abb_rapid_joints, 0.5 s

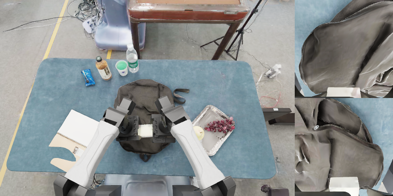R joints 23 114 107 -80 -11 112, 346 -25 148, -3 20 -98, -100 -3 2, 74. L joints -23 115 104 -77 11 -115, 350 21 129, -3 -19 -98, 100 2 -3, 55. Camera 200 -17 885, 39 1 -92, -1 -100 -1
T_ROB_R: MoveAbsJ [23.0,114.1,107.3,-80.3,-11.3,111.8], vmax, fine, tool0;
T_ROB_R: g_MoveTo 73.9;
T_ROB_L: MoveAbsJ [-23.1,114.7,104.1,-76.6,10.7,-114.8], vmax, fine, tool0;
T_ROB_L: g_MoveTo 54.7;

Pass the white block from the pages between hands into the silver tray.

T_ROB_R: MoveAbsJ [24.1,116.1,108.0,-79.0,-10.6,113.4], vmax, fine, tool0;
T_ROB_R: g_MoveTo 73.8;
T_ROB_L: MoveAbsJ [-23.0,113.9,104.2,-76.9,10.8,-114.6], vmax, fine, tool0;
T_ROB_L: g_MoveTo 40.2;
